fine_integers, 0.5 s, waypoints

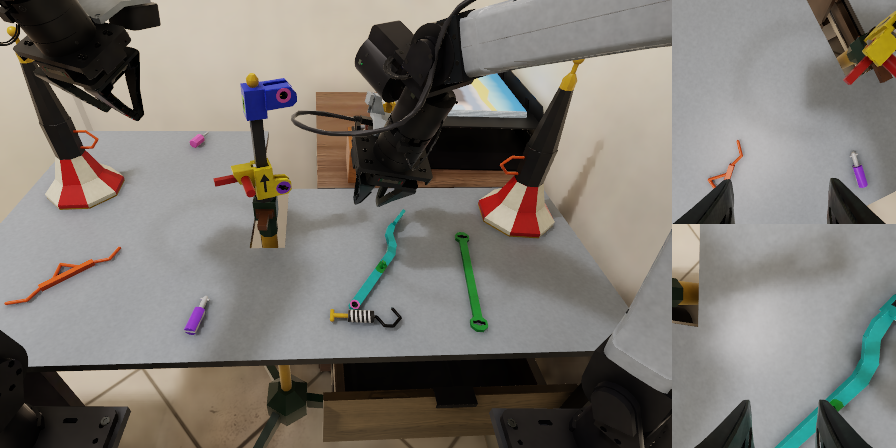R 304 -75 107, 22 28 -93, 15 -96 -25, 32. L 293 238 248, 32 -13 -94, -43 -90 -2, 46. Camera -166 -14 465, 75 -2 -66, -1 -100 3
30433,-7471,10707,-28463,-1675,-3524,3242,29322,23754,24754,29598,-6711,5353,4645

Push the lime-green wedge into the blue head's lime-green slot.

32443,-13056,9667,-29050,-3148,-436,3340,28149,28341,22276,31665,-2061,5128,4704
